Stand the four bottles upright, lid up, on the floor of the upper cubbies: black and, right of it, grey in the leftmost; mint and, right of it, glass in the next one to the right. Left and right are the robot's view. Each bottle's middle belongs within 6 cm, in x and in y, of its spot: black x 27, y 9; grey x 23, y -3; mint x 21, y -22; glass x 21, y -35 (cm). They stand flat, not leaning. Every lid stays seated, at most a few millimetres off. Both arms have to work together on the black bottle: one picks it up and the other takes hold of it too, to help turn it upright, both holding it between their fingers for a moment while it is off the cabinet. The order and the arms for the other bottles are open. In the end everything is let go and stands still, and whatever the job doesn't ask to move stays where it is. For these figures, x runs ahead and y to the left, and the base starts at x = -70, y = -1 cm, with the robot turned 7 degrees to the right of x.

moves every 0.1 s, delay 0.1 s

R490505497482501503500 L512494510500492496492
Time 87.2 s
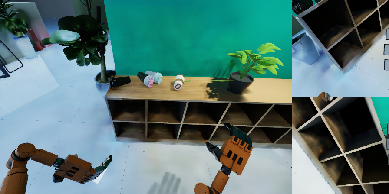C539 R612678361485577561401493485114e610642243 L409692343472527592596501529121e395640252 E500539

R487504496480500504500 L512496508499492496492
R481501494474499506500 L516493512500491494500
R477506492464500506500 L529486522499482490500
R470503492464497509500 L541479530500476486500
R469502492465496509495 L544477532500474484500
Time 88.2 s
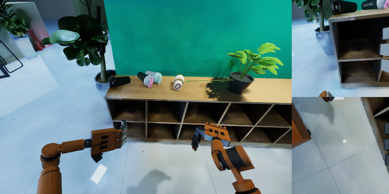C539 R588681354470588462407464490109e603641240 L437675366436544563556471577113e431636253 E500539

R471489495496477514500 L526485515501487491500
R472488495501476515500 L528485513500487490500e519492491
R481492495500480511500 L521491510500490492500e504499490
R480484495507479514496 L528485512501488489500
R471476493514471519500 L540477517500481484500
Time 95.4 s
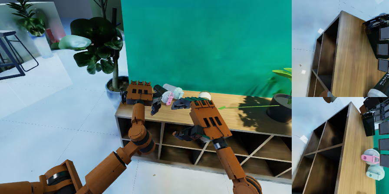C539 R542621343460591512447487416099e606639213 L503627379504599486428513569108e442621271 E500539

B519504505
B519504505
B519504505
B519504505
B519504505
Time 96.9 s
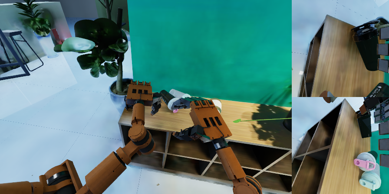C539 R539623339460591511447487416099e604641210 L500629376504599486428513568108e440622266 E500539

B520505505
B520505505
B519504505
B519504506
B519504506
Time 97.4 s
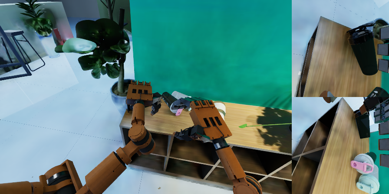C539 R538626346460591511447487416099e603643217 L499632383504599486428513568108e439625274 E500539

B519504505
B519504505
B519504505
B519504505
B519504505
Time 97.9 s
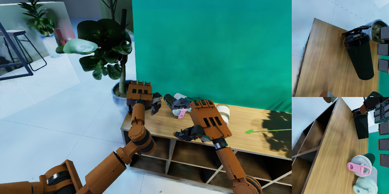C540 R542627347460591511448487416099e608644218 L504633383504599486428513568108e443626274 E500539

B519504505
B520504505
B519504505
B519504505
B519504506
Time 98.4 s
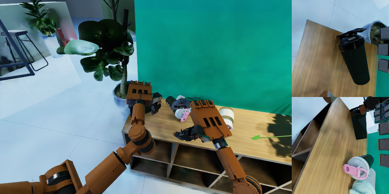C539 R539621343460591511447487416099e604638214 L501626380504599486428513568108e440620271 E500539

B519504506
B520504505
B520504505
B520504505
B519504505
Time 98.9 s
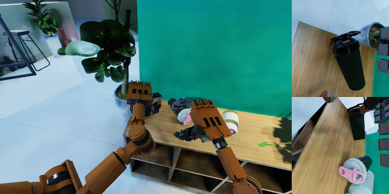C539 R541620343460591511447487416099e605638213 L502626380504599486428513568108e441619271 E500539

B519504505
B519504505
B519504505
B519504505
B514504504
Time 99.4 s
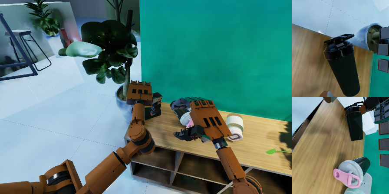C539 R541615345460591512446487417099e604633215 L503621382504599486429513569108e441614274 E500539

B510503503
B505502502
hold
hold
hold
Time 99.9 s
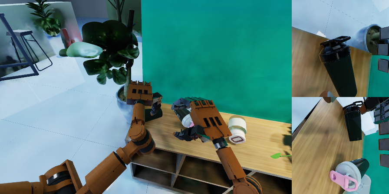C539 R542624343460591511447487416099e606641213 L503629379504599486428513568108e442623271 E500539

hold
L502512505
L504523510
L502529509
L500531506e484501513
L498532503e482503512
L496531501
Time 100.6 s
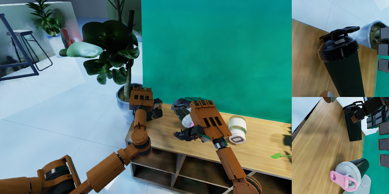C539 R542624343460591511447487416099e606641213 L505643382505599486428513569108e438623274 E500539

L495526500
L497522499
L498512501501500500465
L497503504501500500465
L498500504500500501486
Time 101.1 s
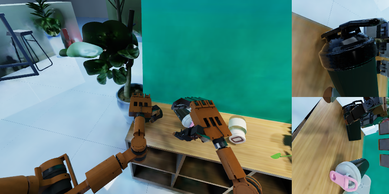C539 R542624343460591511447487416099e606641213 L504653383505599486428513568072e434624276 E500539

L499500502500500501480e495496509
L500489497500502500500e490500507
L500477494500504500500
R494501503 L500472484500511501500
R488501506 L501468473499516501500
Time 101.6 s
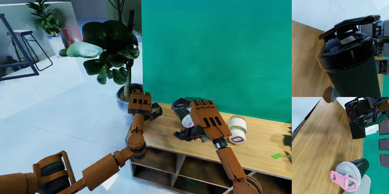C539 R542624343460591512447487416099e605641213 L503646382502599487432511572056e430625277 E500539

R483500508 L500475469499518501500
R482500509500501500500 L501482469499519501500
R482500508 L501487468499519501500
R482500508 L500492469499519501500
R485500507 L499497474499516501500
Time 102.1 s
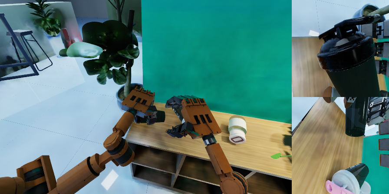C539 R533624347460591512446487417099e597642217 L503635366494599487460510591056e414630276 E500539

R488500506 L499500478499513501500
R494500503 L500501488500507501500
R498500501 L500501497
hold
hold
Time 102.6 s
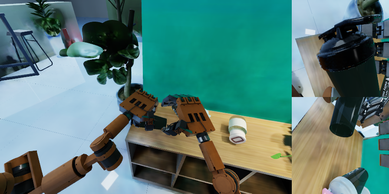C539 R529624349460591512446487417099e593642220 L503635358491599487474510596056e403629279 E500539

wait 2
R495510505500499497500
R491520509500498495500
R491525509500499497500
R492528509500499498500
R494524508
R495521506
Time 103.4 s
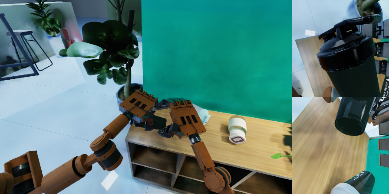C539 R525634353464593511447489416100e596644225 L502635358490599488474509596056e402629279 E500539

R497511504500500500470
R500502504500500500470e496500501
R500500503500500500481 Le497497505
R501501502500500499476 Le497496506
R496500499500500504500 L496497498500499505500
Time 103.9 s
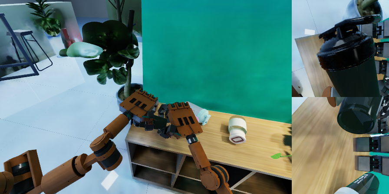C539 R524639355464593511448490415047e597644228 L503634358491599488475510596056e402629281 E500539

R492500497501500508500 L493495495501499508500
R489501495502499511500 L490493494502499511500
R487501494502499513500 L489492493501499513500
R486502494502499513500 L490491493501499513500
R485502494502499512500 L490490492502499513500
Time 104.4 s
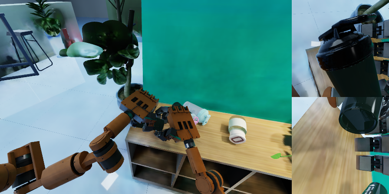C539 R518640353448585512451482415047e598644228 L498632355473596489472503596056e404624286 E500539

R485501494501500512500 L489491492502499513500
R485500494502500513500 L489491493502499513500e516495504
R484500494502499513500 L489490493502499513500e519497501
R484500494502499513500 L490491492501499512500
R483500494502499513500 L489492493502498513500
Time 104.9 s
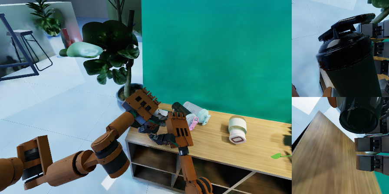C539 R511640350430570513458474413047e596644229 L493627351452587492471493596056e411621290 E500539

R482499495502499512500 L489491493502498513500e519497499
R482500495502500512500 L489490493502499513500e521499495
R482499494502500513500e477497505 L490492492502499513500
R484499495501499511500 L491493493502499511500
R486499496501499509500 L492493495502499509500
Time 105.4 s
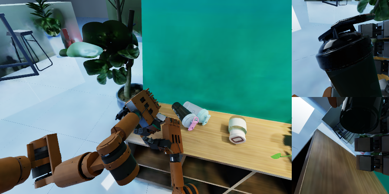C539 R500639346414549514467467411047e586643233 L487622347431572493473483595056e421618290 E500539

R492499498501500505500 L496496497501499505500e510502494
R498499500 L499499499e507504493
hold
hold
hold
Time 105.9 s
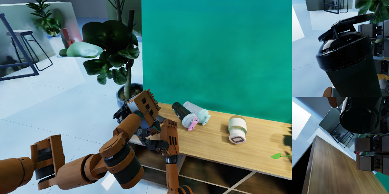C539 R497639346411543514470466411047e582643235 L485621346426566494474479594056e424618289 E500539

R500501499500500500523
R500501498500500500523
R499501497500500500528
R499501496500500500522 Le504505493
R515496494500500500506 Le505506491
R530491493
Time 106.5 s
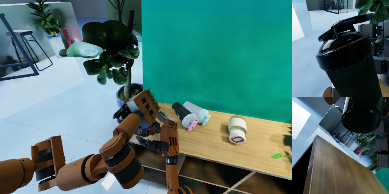C539 R498639345411543515469467411093e582643234 L485621346426567494473479594056e424619288 E500539

R542489492500504499500 L495507492501506499500
R550489491499508497500 L490514485502512497500
R555490490498512495500 L495524481503518495500e450528476
R556490490498515494500 L500531481504522495500e438526472
R558490491498517494500e497488456 L504537478505523496500
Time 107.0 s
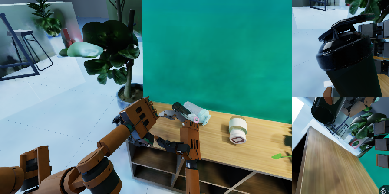C539 R523632341417549527454468417091e594642218 L484628340431571511492477597056e408627282 E500539

R557491491497518494500e489485457 L504538478506522498500
R557492493495520494505 L504544474508522501500
R556492495495520495505 L504546471510522502500e444497474
R552493497494520496500 L506549470512521505500e460500471
R549494499492521497500e463481481 L503553472514518510500
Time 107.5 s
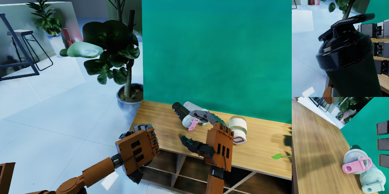C539 R551628338435559547428470438096e590636200 L486648328443570543527466590056e377630270 E500539

R543495502491520499500e456481490 L507557473514515513500
R539497505490520500500 L513556477515513514500
R535497508490520502500 L519557486515511516500
R532498509489519503500 L522557493515509517500
R529499511488519504500e467496528 L526554503514508517500
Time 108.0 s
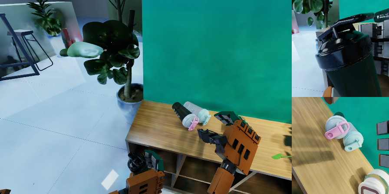C539 R576626340460572556409464480096e567627199 L492682317445536576562456565056e379637250 E500539

R529499513488519504500e488513542 L529554509513507518500
R527498515490518505500 L524543525512505515500
R528498515490518506500 L515537538509502512500e566502481
R530498517489518506505e503516568 L506521539503501505500
R531498517489518505505e504510572 L498506542
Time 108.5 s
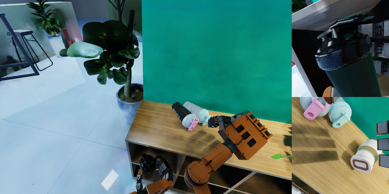C539 R593627346474583549412459522098e559630223 L502705330447504585578463550056e407642238 E500539

R534496518489518505500 L494500544
R536498518489518505500 L493500545
R539499518488518504500e504487570 L494500543
R542499517488519504500 L494499541
R542501517488518504500 L496501532
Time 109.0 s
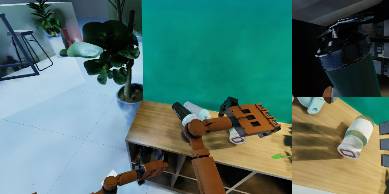C539 R612627355482592536429463559100e561628258 L498706354447504584578463551056e412640253 E500539

R542499517489517503500 L497501526e515495513
R535505514491514502505e527483550 L498502520e515495510
R527508511493510502505e528487538 L499504517
R516505505496505501500 L500509511
R504500501 L500514506
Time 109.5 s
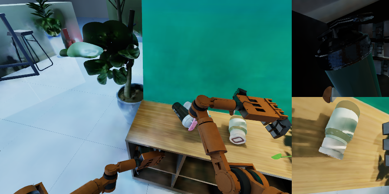C539 R630630362484596523448472581105e570619284 L496707367447503585578463551056e419636262 E500539

L501510501
Re505502501 L502504497
Re505502501 L502501497
L502501497
L502501498
